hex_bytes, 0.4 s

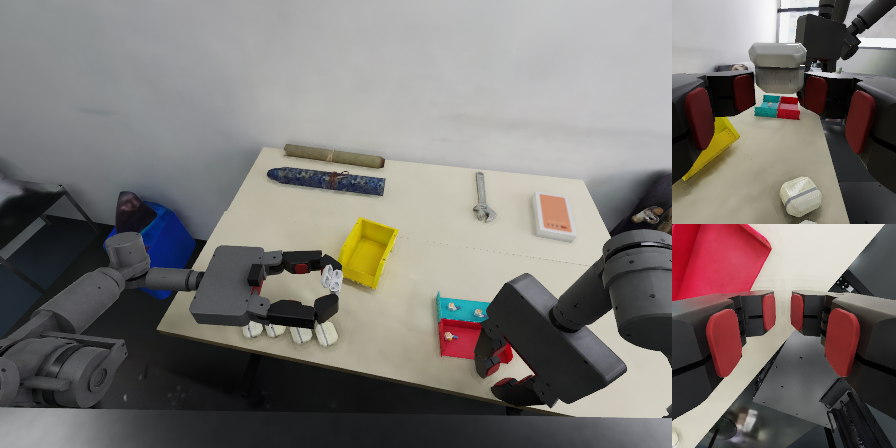R 328 734 216, 0 100 0, 43 0 -90, 30. L -5 595 356, 100 0 -8, -8 -1 -100, 37. Base. Camera 1495, -1 74 67, 100 1 0

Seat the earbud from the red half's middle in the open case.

81480580A7F6804800AD1800800800800800800BE4800800800
